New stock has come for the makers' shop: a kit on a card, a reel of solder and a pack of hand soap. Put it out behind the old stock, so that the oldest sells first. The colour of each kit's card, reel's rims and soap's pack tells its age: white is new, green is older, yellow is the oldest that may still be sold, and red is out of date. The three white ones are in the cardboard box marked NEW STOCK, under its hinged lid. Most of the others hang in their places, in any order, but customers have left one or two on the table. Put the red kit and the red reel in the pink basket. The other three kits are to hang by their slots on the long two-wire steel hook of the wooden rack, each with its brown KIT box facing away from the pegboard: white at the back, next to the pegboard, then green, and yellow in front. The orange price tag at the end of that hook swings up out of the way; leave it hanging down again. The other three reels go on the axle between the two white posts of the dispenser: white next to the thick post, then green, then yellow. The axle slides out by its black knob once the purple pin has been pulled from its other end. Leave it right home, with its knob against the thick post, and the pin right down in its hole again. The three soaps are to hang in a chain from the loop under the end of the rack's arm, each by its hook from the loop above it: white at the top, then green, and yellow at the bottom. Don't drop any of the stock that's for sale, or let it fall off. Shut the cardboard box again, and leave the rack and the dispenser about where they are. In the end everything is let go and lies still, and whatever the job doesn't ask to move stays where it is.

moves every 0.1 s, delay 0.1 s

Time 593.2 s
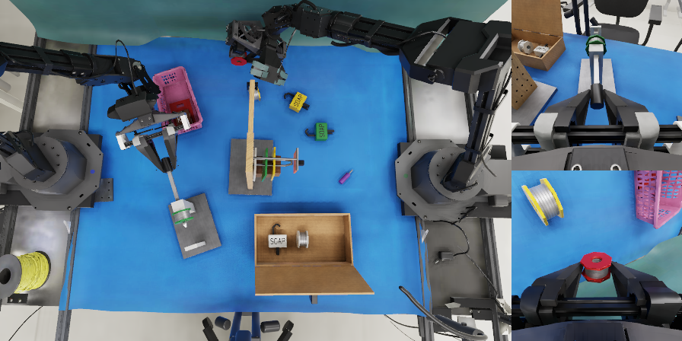C579 R487677355444582503417444500038 L450663279528535411405499469018

R504515498498500497500
R504515499497501498500
R503515499498500498500
R505521498498500498500
R506526498498500498500
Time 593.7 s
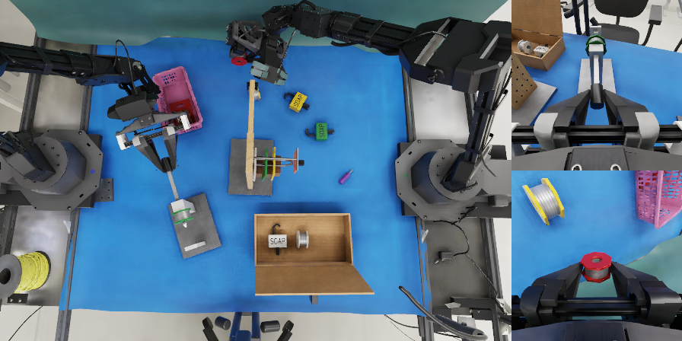C579 R487677355443582503418443499038 L450663279528535411405499469018

R507530497497501497500
R506526498497501497500
R506522498497501497500
R506518499497500497500
